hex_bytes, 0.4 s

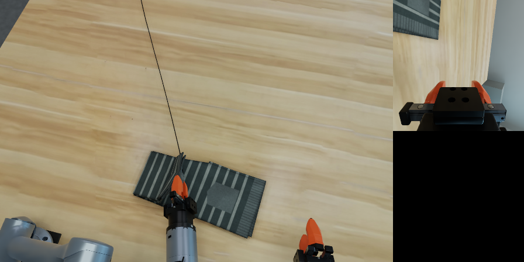R 236 734 80, 13 53 84, 9 -85 53, 45. L -42 800 205, -6 33 94, -46 -85 27, 12. Camera 918, 0 92 39, 100 0 0

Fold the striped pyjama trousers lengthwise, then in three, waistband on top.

8008008008008008007F48047AF8107F77FE80CFF4
